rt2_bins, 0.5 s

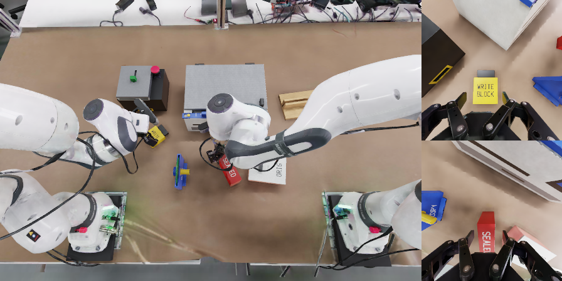R 197 -11 97, -18 -9 -98, 43 -90 0, 71. L 316 320 59, 15 -18 -97, -77 -64 0, 85. Camera -14 35 938, 32 2 -95, 0 -100 -2

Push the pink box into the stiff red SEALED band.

0 128 128 128 128 128 128 39 128 128 128 128 128 128 0
